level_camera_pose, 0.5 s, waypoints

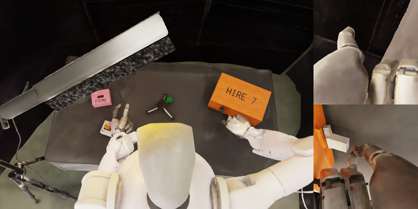R 360 1232 335, -1 95 32, 58 26 -77, 0, tips -32 -98 189, -31 -101 188, -18 -80 97, 2 -80 89, 20 -86 80. L -154 1136 404, 48 -6 88, -46 83 31, 93, tips -55 53 197, -54 164 195, -16 78 99, 5 79 94, 23 83 83. Camera 1272, -1 94 34, 100 1 0
R590808334499595532558526423000t500500500i500500500m500500500r500500500l500500500 L462784351548494588454583531093t500500500i500500500m500500500r500500500l500500500

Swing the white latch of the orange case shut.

R591811336499595532558527423000 L462784351548493588454583531095i500499500
